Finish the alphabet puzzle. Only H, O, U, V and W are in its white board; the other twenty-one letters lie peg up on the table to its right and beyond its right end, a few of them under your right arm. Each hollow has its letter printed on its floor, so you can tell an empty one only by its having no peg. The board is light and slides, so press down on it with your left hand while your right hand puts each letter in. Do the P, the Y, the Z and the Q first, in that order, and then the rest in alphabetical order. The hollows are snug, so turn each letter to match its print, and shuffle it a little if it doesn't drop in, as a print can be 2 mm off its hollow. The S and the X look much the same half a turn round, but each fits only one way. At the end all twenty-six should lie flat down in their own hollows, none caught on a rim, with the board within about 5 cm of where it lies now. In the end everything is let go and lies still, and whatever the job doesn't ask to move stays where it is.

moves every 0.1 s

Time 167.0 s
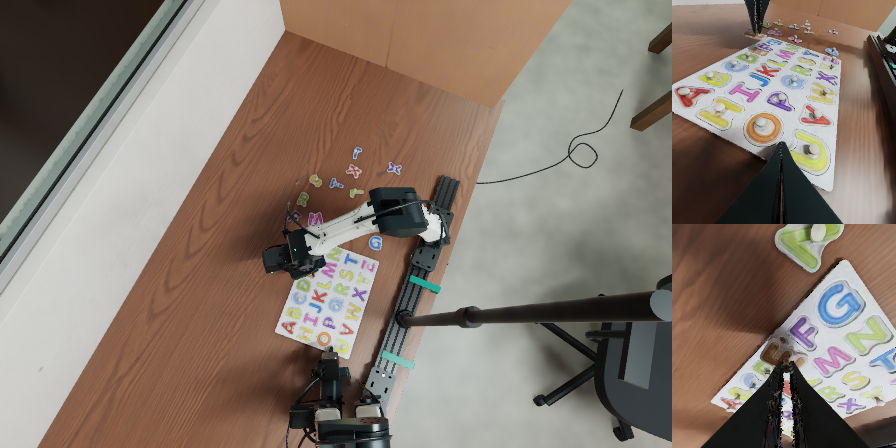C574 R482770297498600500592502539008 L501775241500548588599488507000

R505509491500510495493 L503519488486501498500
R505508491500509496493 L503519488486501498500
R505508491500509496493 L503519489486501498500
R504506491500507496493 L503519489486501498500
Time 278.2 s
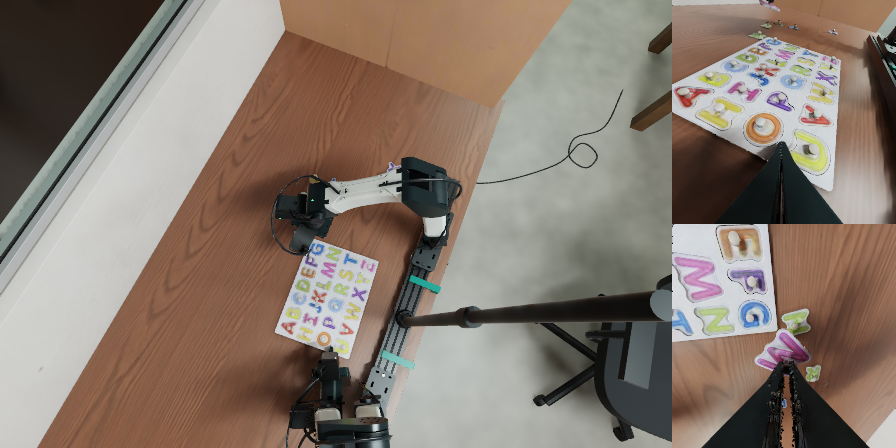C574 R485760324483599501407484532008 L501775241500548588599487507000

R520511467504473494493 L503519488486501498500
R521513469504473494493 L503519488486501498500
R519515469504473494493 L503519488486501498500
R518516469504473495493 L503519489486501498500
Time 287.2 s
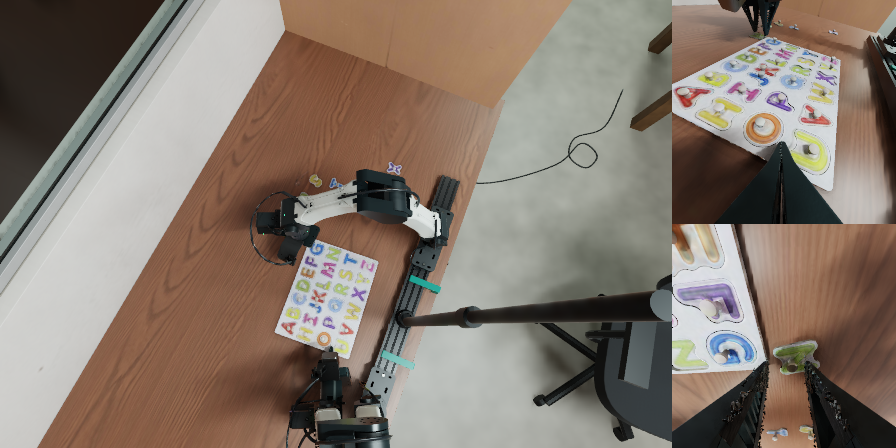C574 R478776323501600503408500539037 L501775241500547588599487507000

R491498504498503503500 L503519488486501498500
R492499504498503503500 L503519488486501498500
R491499504498503503500 L503519489486501498500
R491498504498503503500 L503519489486501498500
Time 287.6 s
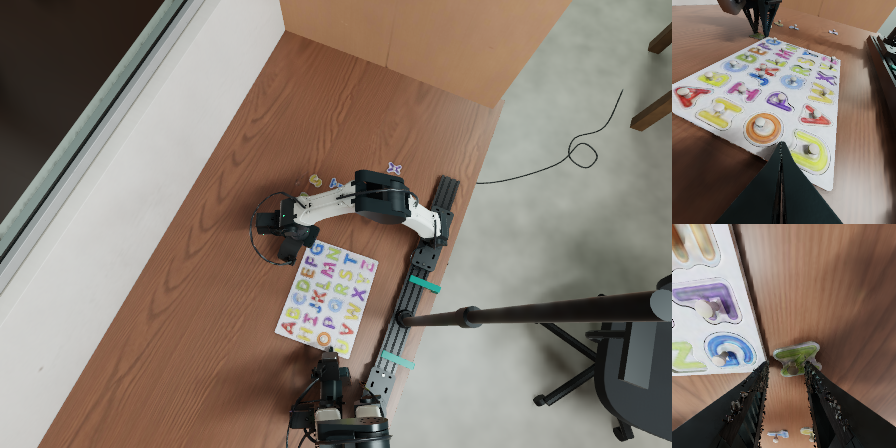C574 R479777323502600503408501540037 L501775241500547588599487507000

R491498504498503503500 L503519489486501498500
R492498504498503503500 L503519488486501498500
R492498504498503504500 L503519488486501498500
R492498504498502504500 L503519489486501498500
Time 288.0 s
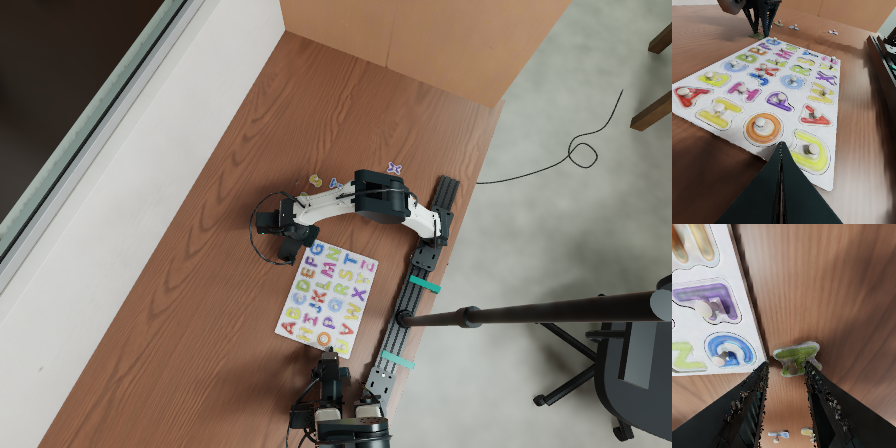C574 R478777323502600502409501541037 L501775241500547588599487507000

R493498503498502503500 L503519489485501498500
R494498503499501503500 L503519489486501498500
R496497501 L503519488486501498500
R496496499 L503519488486501498500
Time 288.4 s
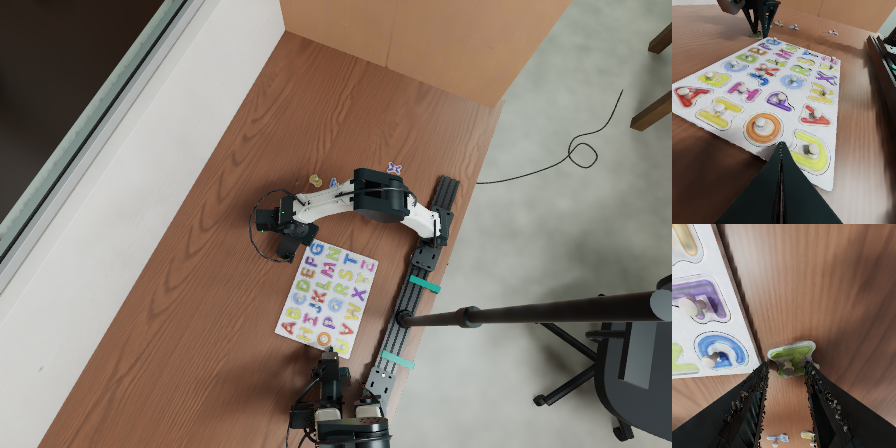C574 R478778324501600501409500542037 L501775241500547588599487507000

R497496499 L503519488486501498500
R497496499 L503519489486501498500
R498496499 L503519489486501499500
R498496499 L503519489486501498500
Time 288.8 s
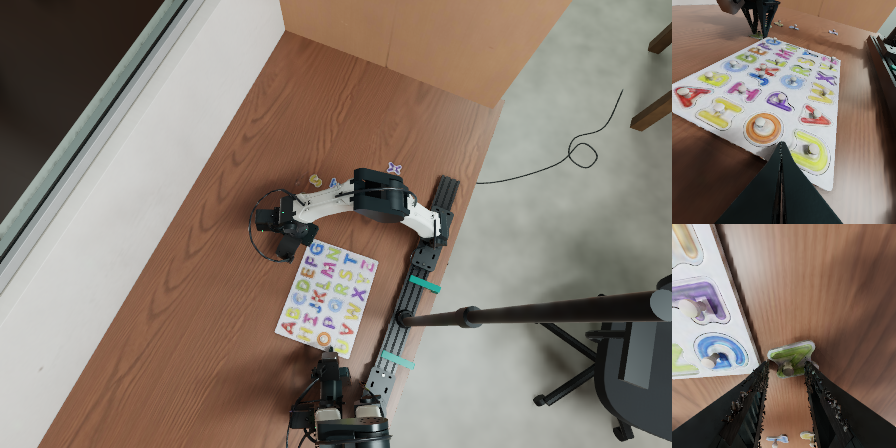C574 R477778324500600501409500542037 L501775241500547588599487507000

R498496499 L503519488486501498500
R498496499 L503519488486501498500
R498496500 L503519489486501498500
R499497500 L503519489486501498500
R499497500 L503519489486501498500
R499497500 L503519488486501498500
R499497500 L503519488486501498500
R499497500 L503519488486501498500
R499497500 L503519489486501498500
R499497500 L503519489486502499500
R499498500 L503519489486501498500
L503519488486501498500
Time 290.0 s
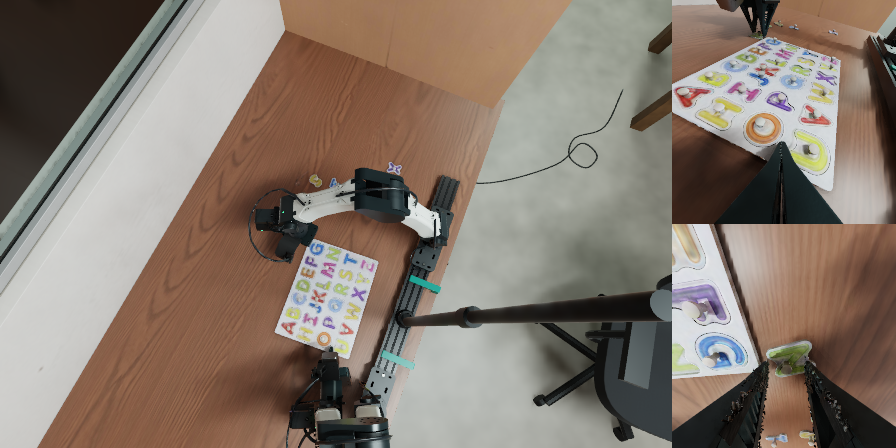C574 R477777324500600500409499542037 L501775241500547588599487507000

L503519488486501498500
L503519489486501498500
R501500500500500500463 L503519489486501499500
R501501500500500499463 L503519489486501498500
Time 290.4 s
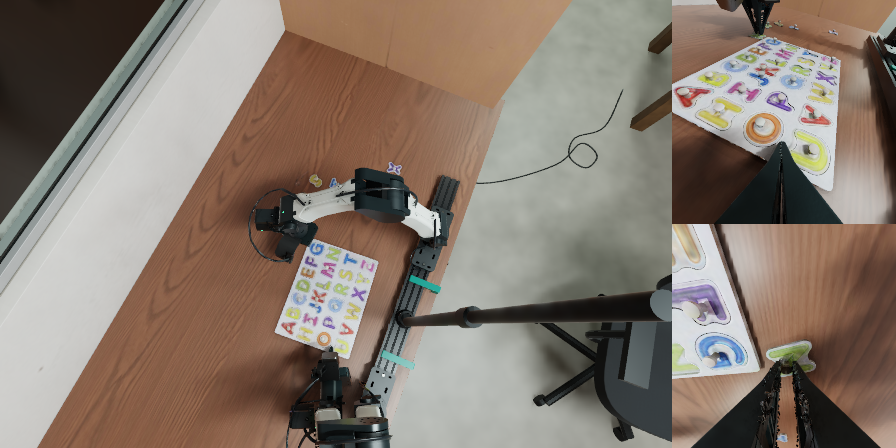C574 R477777324499600500409499542011 L501775241500547588599487507000

R501500500500500500487 L503519488486501498500
R500500500500500500493 L503519488486501498500
R496482500501501505493 L503519488486501498500
R491463500501503510493 L503519489485501499500
